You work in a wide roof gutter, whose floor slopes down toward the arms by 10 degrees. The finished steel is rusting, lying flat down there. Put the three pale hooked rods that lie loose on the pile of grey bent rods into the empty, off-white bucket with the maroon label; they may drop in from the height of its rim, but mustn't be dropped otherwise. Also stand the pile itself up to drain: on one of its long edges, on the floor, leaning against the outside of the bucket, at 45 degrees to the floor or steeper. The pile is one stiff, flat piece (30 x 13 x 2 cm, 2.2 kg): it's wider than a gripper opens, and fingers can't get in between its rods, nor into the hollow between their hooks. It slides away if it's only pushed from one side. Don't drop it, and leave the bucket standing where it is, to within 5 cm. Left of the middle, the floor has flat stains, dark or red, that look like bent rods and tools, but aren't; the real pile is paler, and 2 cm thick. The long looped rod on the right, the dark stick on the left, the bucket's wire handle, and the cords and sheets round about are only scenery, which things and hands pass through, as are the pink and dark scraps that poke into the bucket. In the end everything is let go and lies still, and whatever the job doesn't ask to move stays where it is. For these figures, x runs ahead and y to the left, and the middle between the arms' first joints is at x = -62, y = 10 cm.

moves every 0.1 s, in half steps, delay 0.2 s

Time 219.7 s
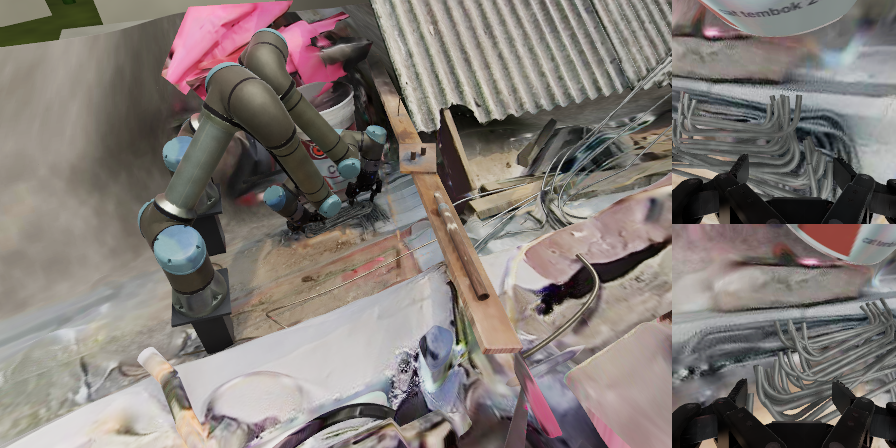C546 R484775511539584537590456507088 L529765533488598487590516540088

R500500500500500500500 L500500500500500500500
R500500500500500500500 L500500500
L506500501
R506496503
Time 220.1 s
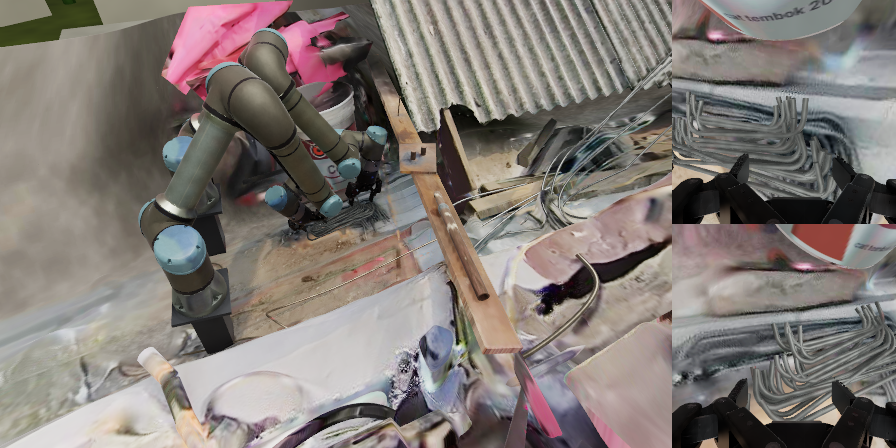C546 R485775512539584539590456506087 L529765533487599489590517541088

hold
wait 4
R495498491495502495500 L508498499496504499500
R490496484489504492500 L514496500494506501500
R486494482487504490500 L516496500494508501500
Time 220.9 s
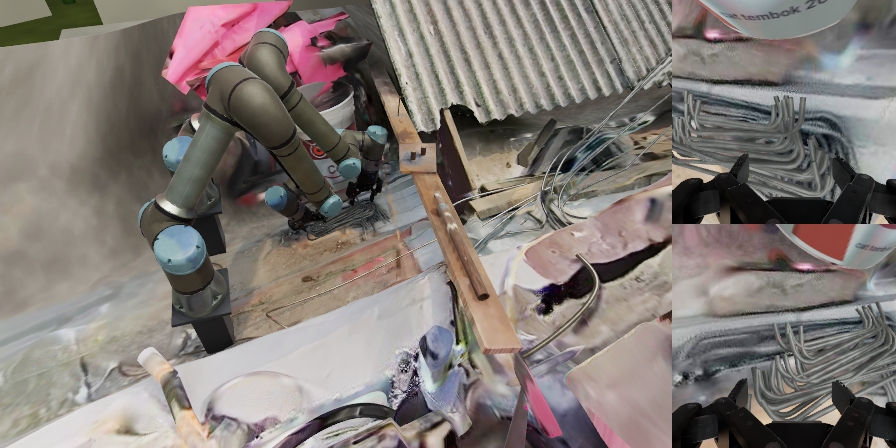C546 R485774512539584538589455506087 L530765533487598488590516540088

R489502490487502492500 L512504502492504499500
R493512495487502494500 L508512503491504495500
R498512500490502497500 L506512503492502497500
R500514500 L502512500
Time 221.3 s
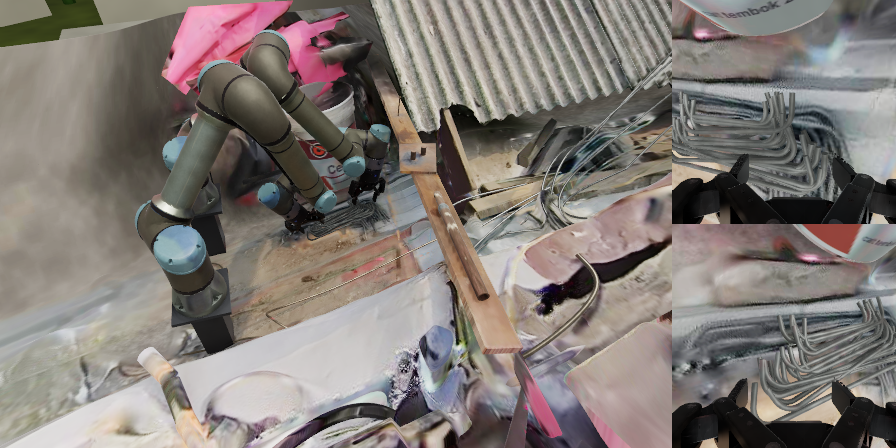C546 R483774510544584531587451508087 L533765533487598484592518536088

R504514503 L498514500
R506518503 L498514500
R504512503 L498510500
R506510503 L496510499
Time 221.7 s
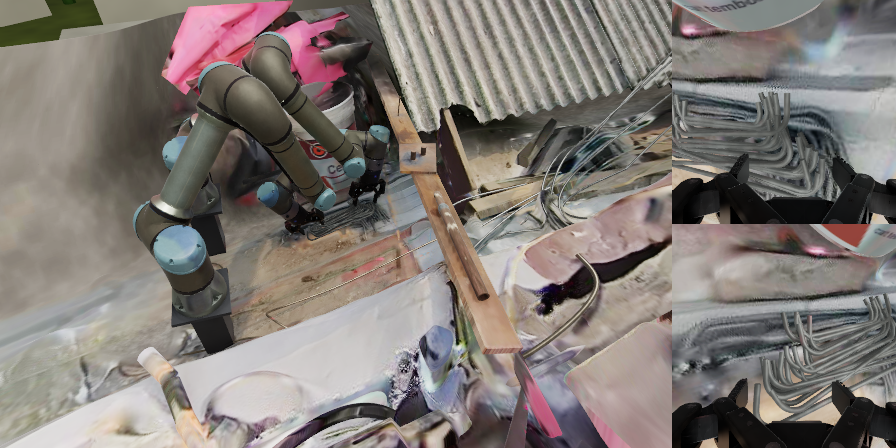C546 R483777510545584528587451508087 L533767533488598482592518535088

R506508503 L494510497
R506506503 L494508497
R506504503 L492504497
R508502503 L490502497
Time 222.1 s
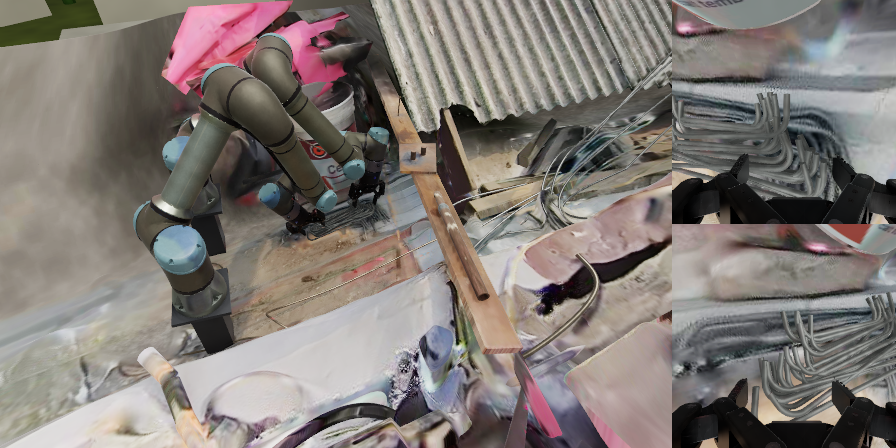C546 R484778510545584528587451508087 L533769533488598482592518535088

R508502503 L489502494
R504502501 L495498495
R504502501 L497498495
R506502503 L494498497
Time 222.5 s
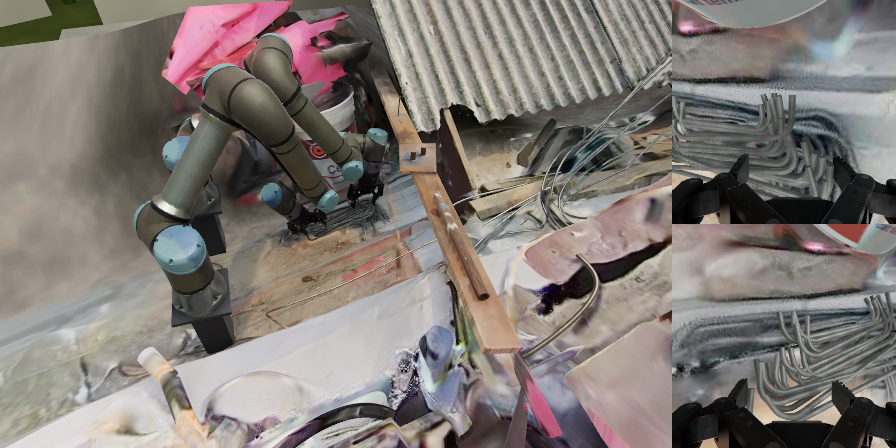C546 R485778511545584528587451508087 L531770533488598482592518535088

R506500503 L492500497
R508500503 L491500495
R510500503 L491500495
R510500503 L493500495
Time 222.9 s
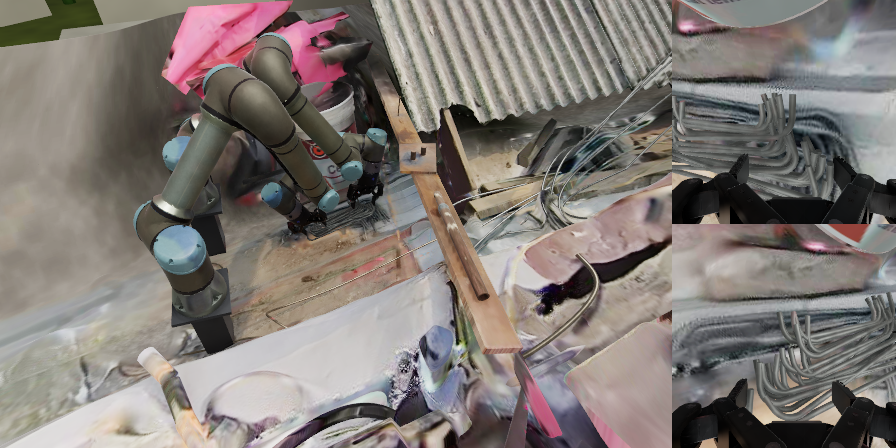C546 R485778511545585528587451509088 L531770533489598482592517535088

R510498503 L492500497
R510496503 L492498497
R510494503 L492494497
R508490503 L492492497
R508488503 L492492497
R508486503 L492492497
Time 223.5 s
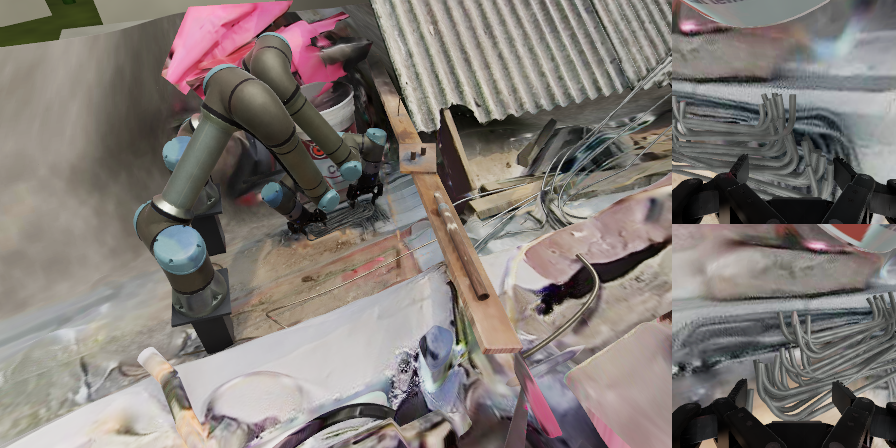C546 R485778511544585528587452509088 L531769533489598482592517535088

R507488505 L492492497
R509490505 L492494497
R500500500500500500500 L500500500
L500500500
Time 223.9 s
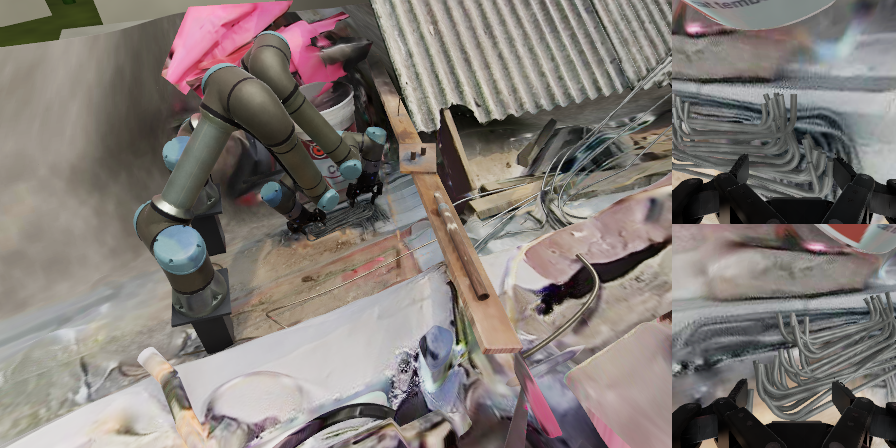C546 R485777510544585528587452509087 L530768533488598482592517535088

R502514500
R502512500
R502510500
hold
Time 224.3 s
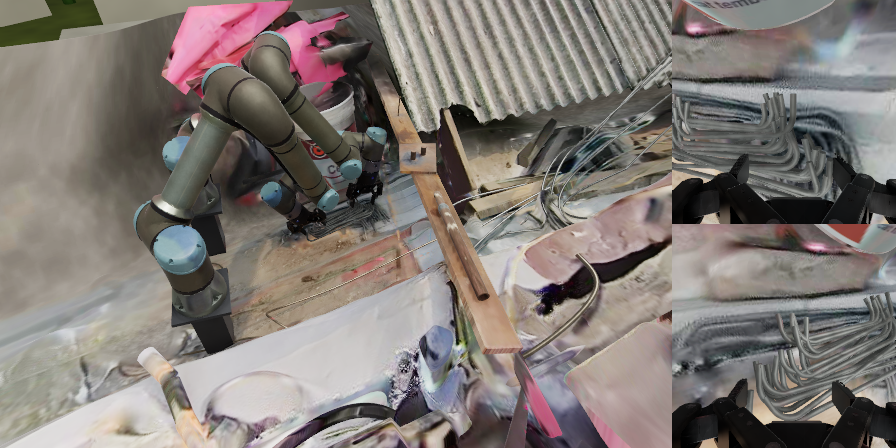C546 R485778510544585528587452509087 L530768532488598482592518535088

hold
R494502497498498500500 L506492503502484500500
R487504494496494499500 L513484508504468503500
R485504490492488497500 L517486508506456503500
R488502488491484495500 L515490508504456503500
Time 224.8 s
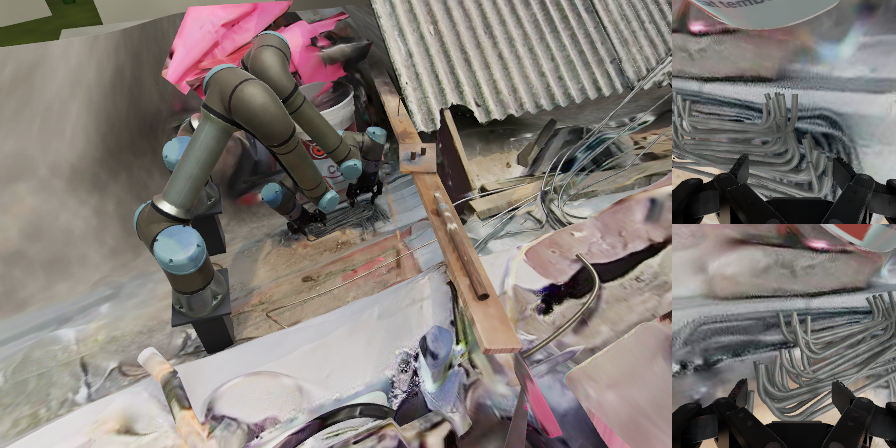C546 R484778510544585528587452510087 L531767533489598482590518540088

R493500489487476492500 L511496506504456501500
R495500491485470492500 L509496507504456501500
R497500492481466491500 L509498507506456503500
R499500490481466491500 L511498508506456503500
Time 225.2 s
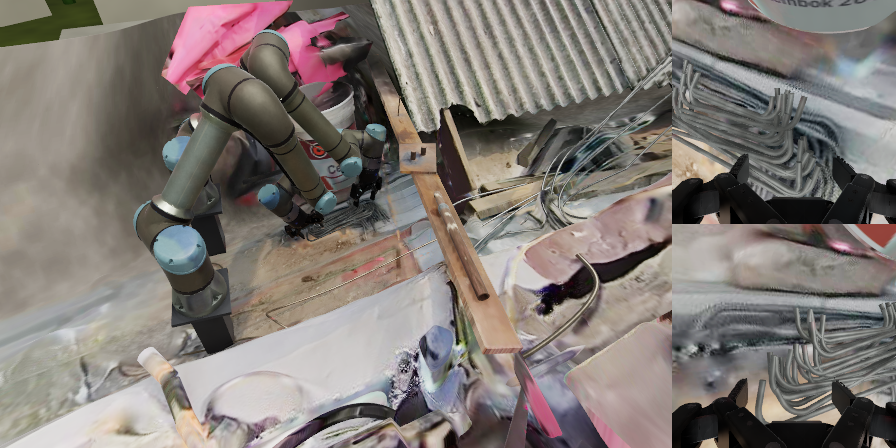C546 R482779508544586527583450523087 L533766534492598482575518564088

R500500488481468491500 L511500508506458503500
R501500490481468491500 L511500508506458503500
R499500494489480494500 L509500507506456503500
R500498498494490497500 L509502507504456503500
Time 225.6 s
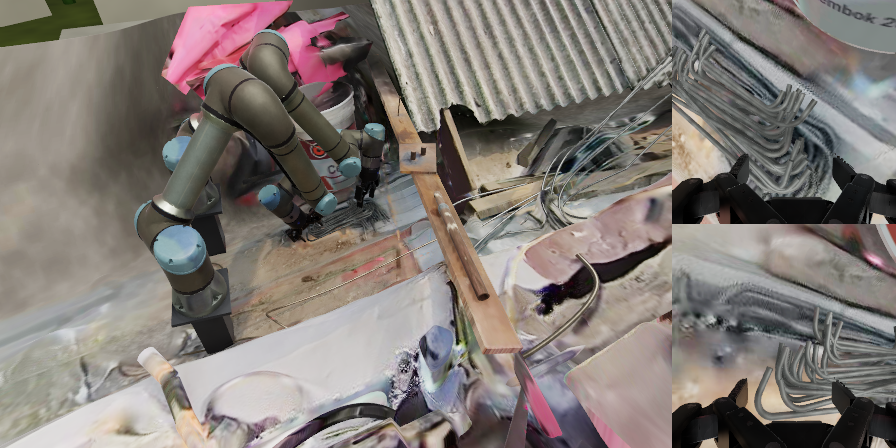C546 R482779506543587526573450546087 L535766535495598483554517582088

L509504507504456503500
L509504507504458503500
L507506507506456503500
L507506505506456503500
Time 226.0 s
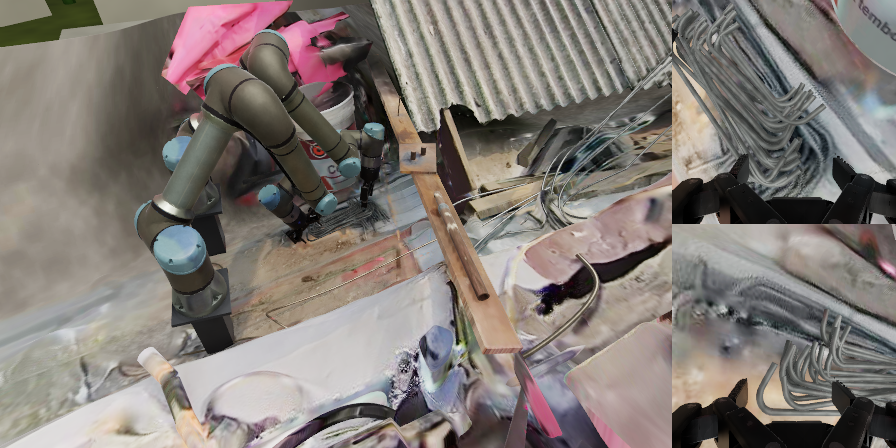C546 R482779506543587526569451553087 L536766537497599485529515595088

L507508505506456503500
L507508505506458503500
L503506505504474503500
L504506503502476502500
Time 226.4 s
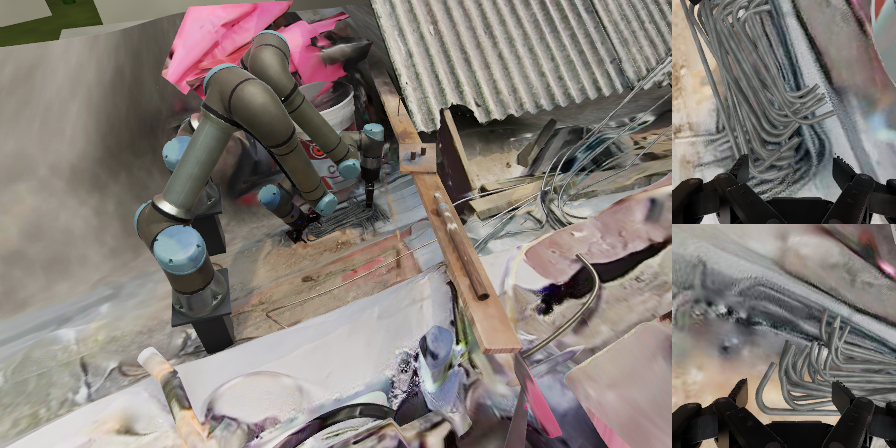C546 R482779506543587526569450553087 L537766538500599488501512599088

L504506503502474502500
L507506505504470501500
L505506505504474501500
L506506503504476501500
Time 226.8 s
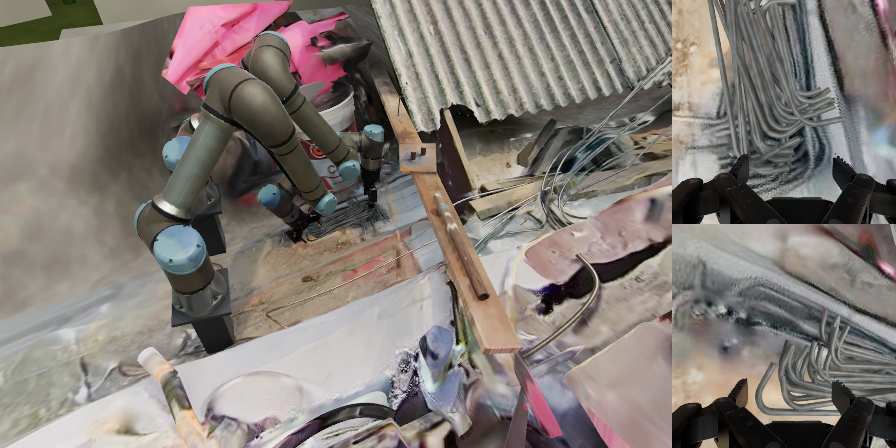C546 R482779506543587526569450553087 L538767538500599490483510598088

L502508502502476502500
L502506502502480502500
L504506503502482502500
L506504503502482500500
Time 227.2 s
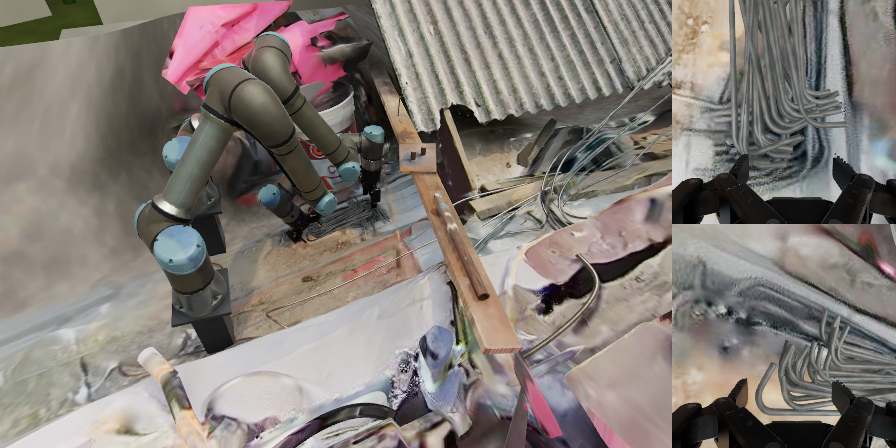C546 R482779506543587526569450553087 L539768539501600492468508594088

L506506503502482500500
L504506503502480500500
L502506502502484502500
L504504501502484502500
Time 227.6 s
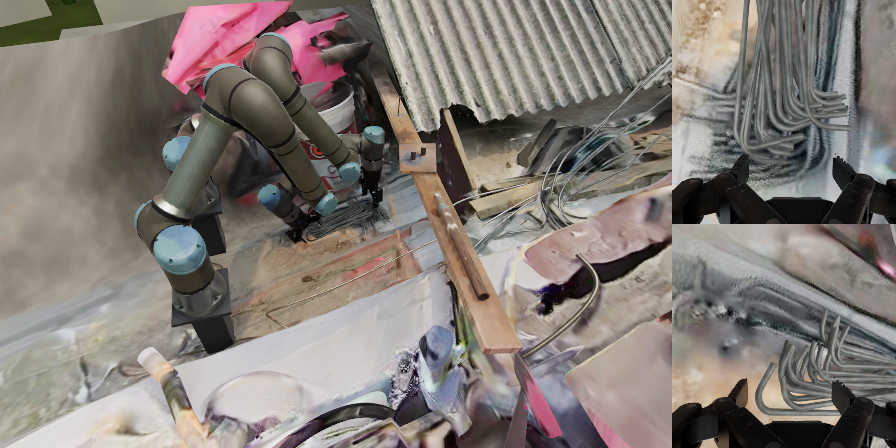C546 R482779506543587526569450553087 L539769540501600493458507590088

L504506501502484502500
L504506503504480501500
L504506503504480501500
L504504503502486500500
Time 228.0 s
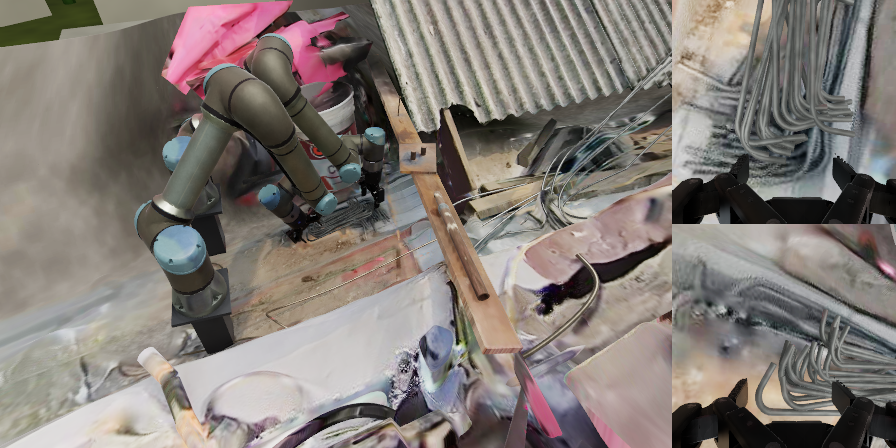C546 R482779506543587526569450553087 L540769540501600494448505585088

L502504500500492500500
hold
hold
hold
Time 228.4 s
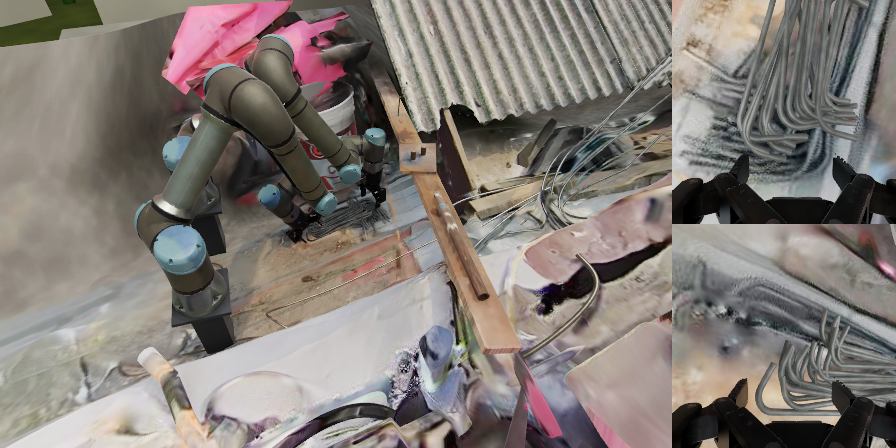C546 R482779506543587526569450553087 L540770540501600495441505581088

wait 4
R502500500 L498506500502500498500
R504500501502502502500 L498512500505500497500
R506500501 L494514497
R508502501 L494512497
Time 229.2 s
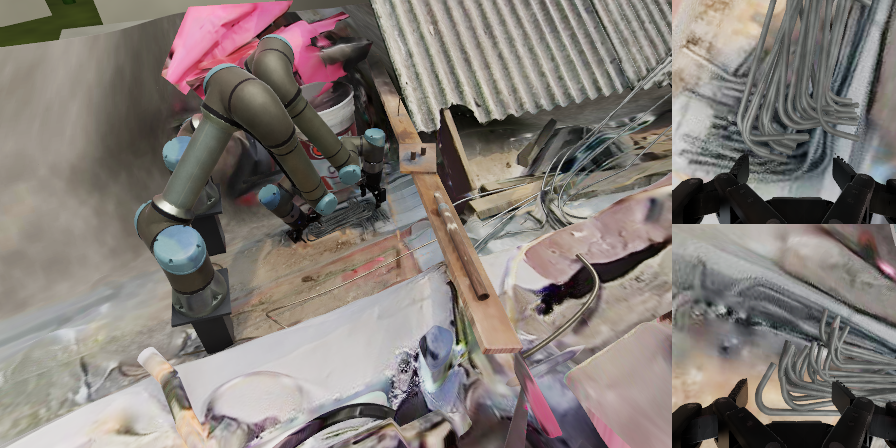C546 R482779506542587526569451553087 L540771540502600496441504581088

R508502501 L494508497
R506502501 L494508497
R504502501 L494504497
R504502501 L494504497
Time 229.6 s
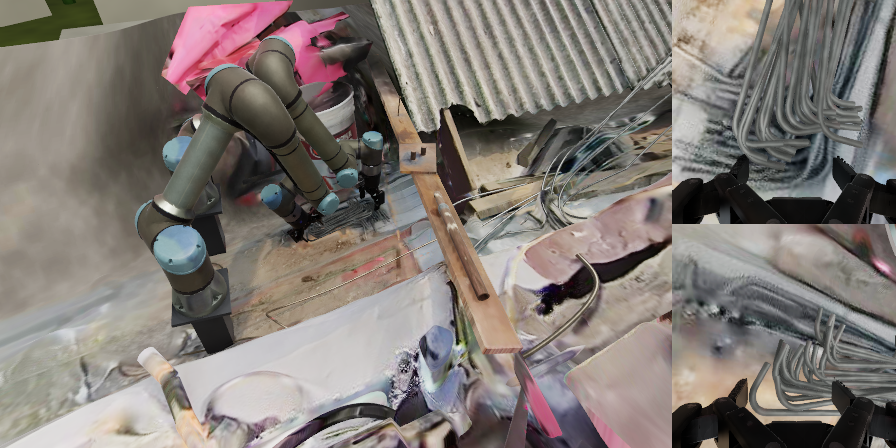C546 R484779507542587526570450552087 L539772540503600497441504581088

R504502501 L496502497
L499500496
R504502501 L497502495
R506500503 L495502493498500502500
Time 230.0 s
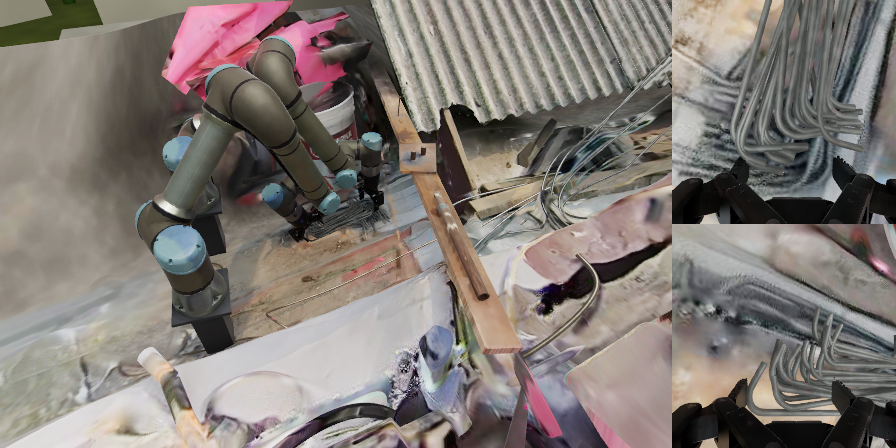C546 R484778507542587526570451552087 L538773540503600497441504581088

R509500505 L493504493
R511498506 L491504491
R511498506 L493504493
R513496508 L491504493497500504500
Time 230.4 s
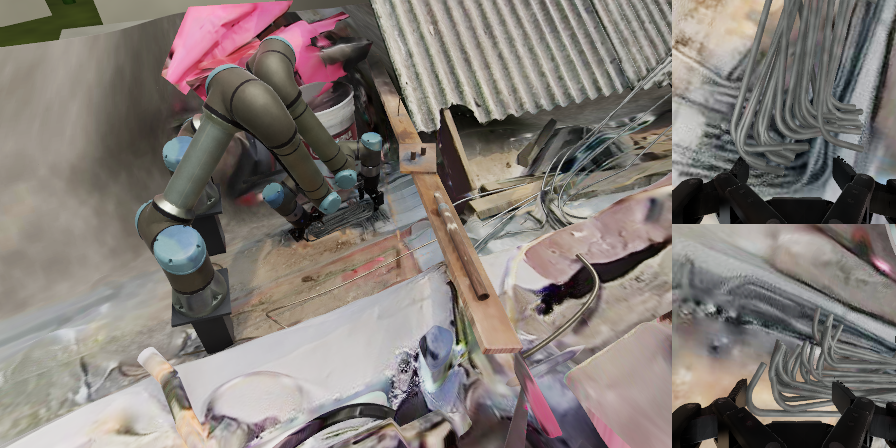C546 R484779507541588525570452552088 L538773539503600497441504580088

R515496508 L491506491
R517496510 L489506490
R517494510 L491506491
R517494510 L491504491
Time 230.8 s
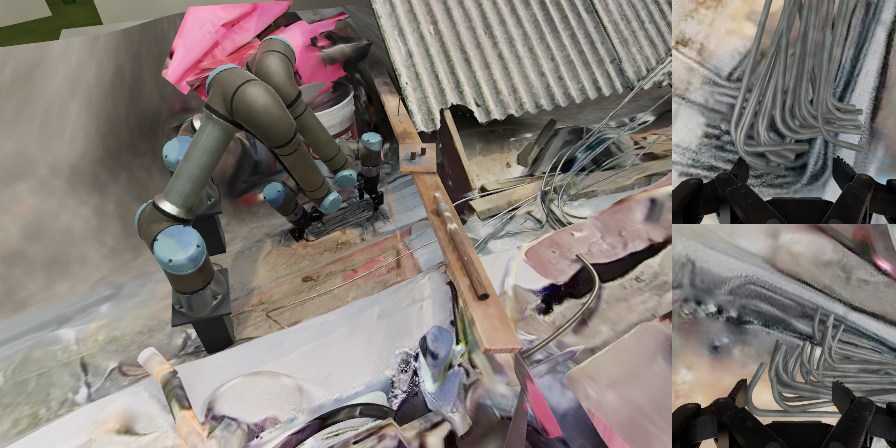C546 R484779507541588525570452553088 L538773539503600497441504580088

R517494510 L491504491
R517492510 L493502491
R517490510 L491500491
R517488510 L491498491
R515484510 L491494491
R517484510 L491492491
R515482510 L491492491
R515484510 L493492491
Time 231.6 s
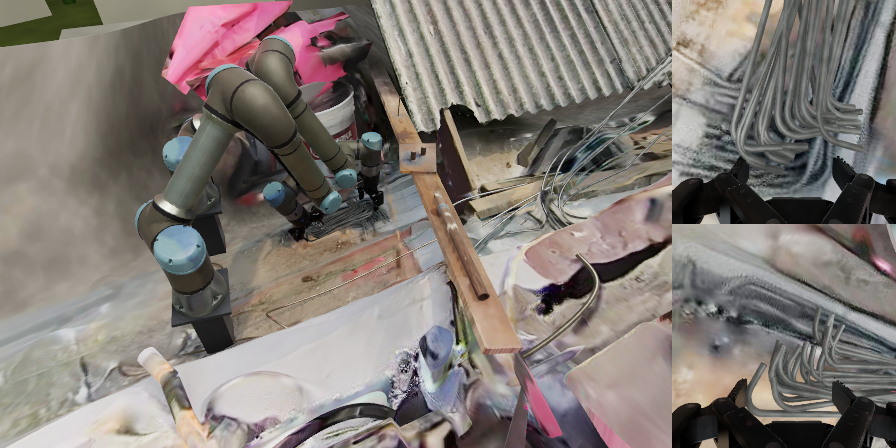C546 R484778507540588525570453553088 L538773539502600497441504580087

R516484512 L495494493
R515490510 L493498493
R500500500500500500500 L500500500
R500500500
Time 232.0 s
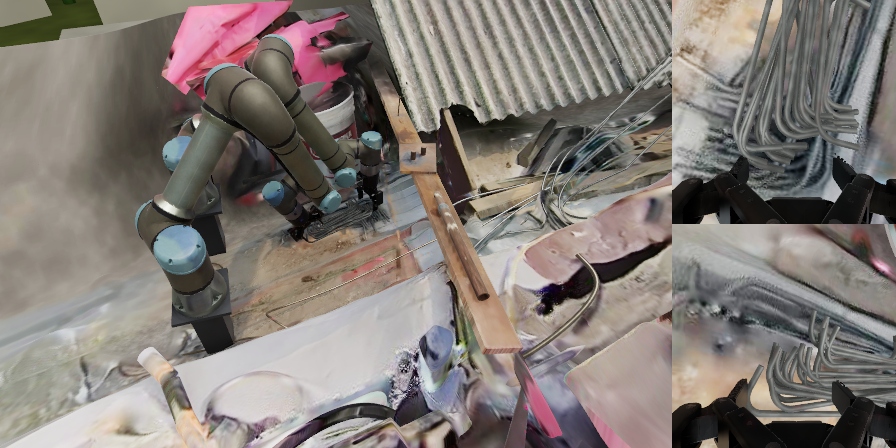C546 R484777506540588525571453553087 L537772539502600496441504580088

R496504497 L500502498
R500512498
R500512500
R498510498
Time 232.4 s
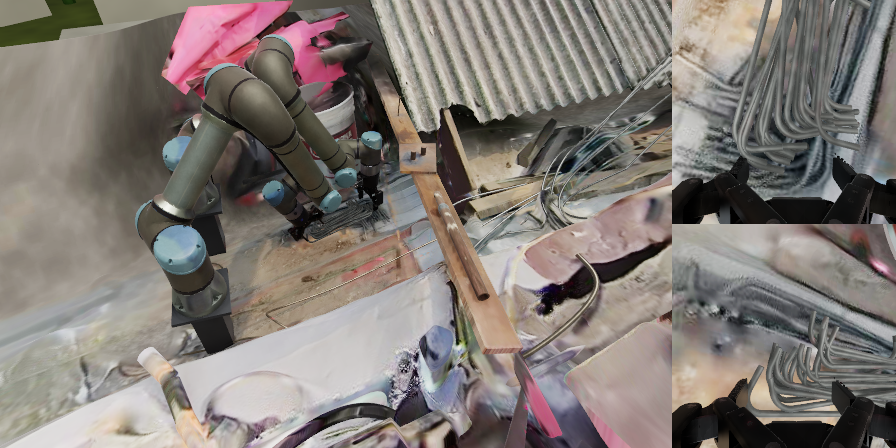C546 R484777506540588525571453553087 L537772539501600496441504580088

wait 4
R498504498
R496504497500500498500 L502500500
R494502497 L504500501500500498500
R494500497503500496500 L504500501
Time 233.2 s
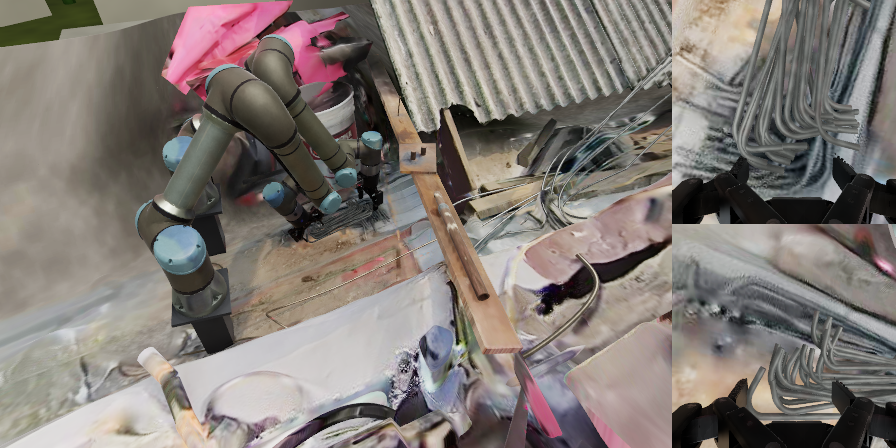C546 R484779506540588525571453553087 L537772539501600496441504580088

R496500497 L504500501
hold
R500500500 L502500502
R500502500
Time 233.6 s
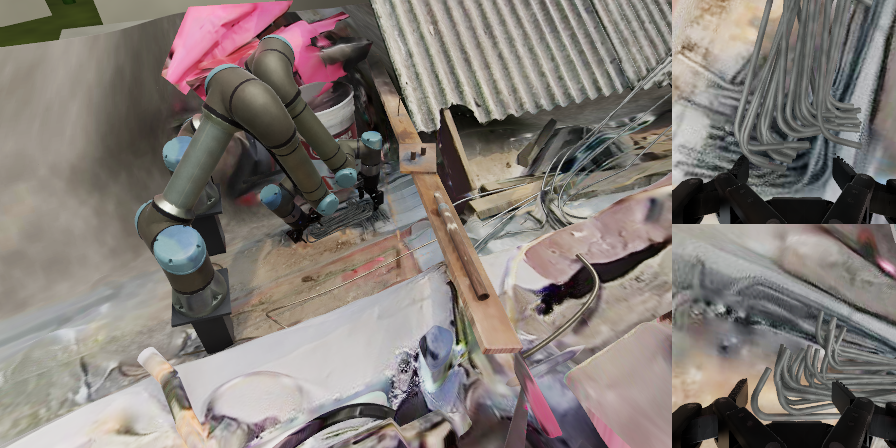C546 R483779506542587526570451552087 L538772539502600496441505580088

R498502500 L504500503
hold
R500504500
R500504500 L500502502
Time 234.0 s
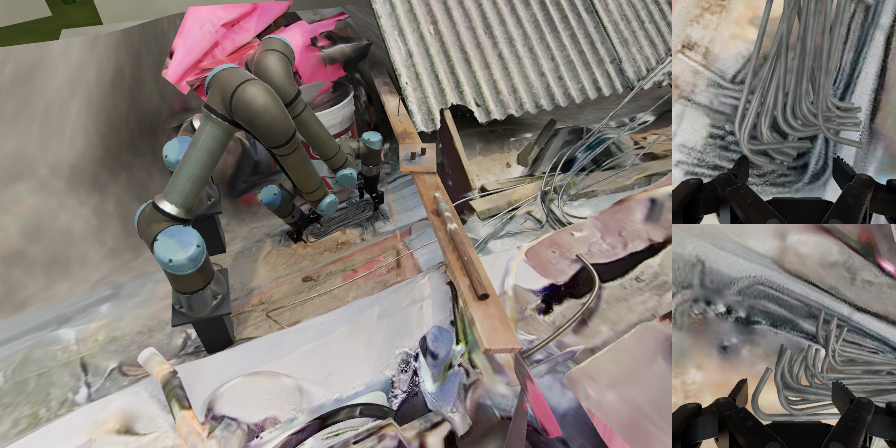C546 R482779506542587526570451552087 L538772539502600496441505580088

R502506500
hold
hold
hold
